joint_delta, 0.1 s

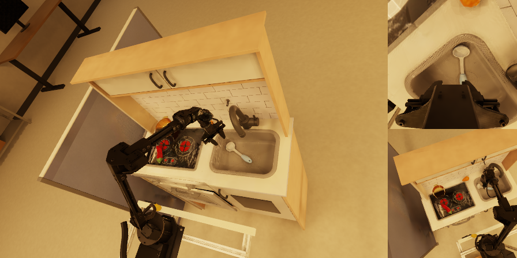R joints -17 28 1 -5 62 -69, 349 -123 66, -6 -7 -100, 81 -59 -1, 26. Camera 16 -499 744, 40 54 -74, 29 -84 -46

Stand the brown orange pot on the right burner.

R553485505534494560499
